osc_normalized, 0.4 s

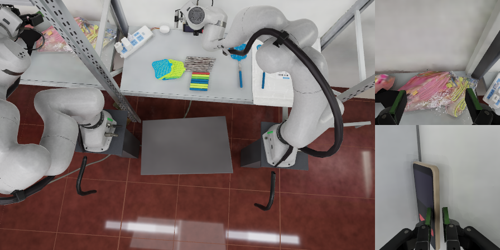R 581 7 81, 51 -1 -86, 86 2 51, 20. L 352 684 387, 84 -1 -55, 0 -100 1, 91. Camera -275 4 1257, 23 1 -97, 8 -100 1

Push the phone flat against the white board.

[-0.063, -0.002, 0.079, 0.000, 0.005, -0.001, 0.55, 0.000, 0.000, 0.000, 0.000, 0.000, 0.000, -1.00]
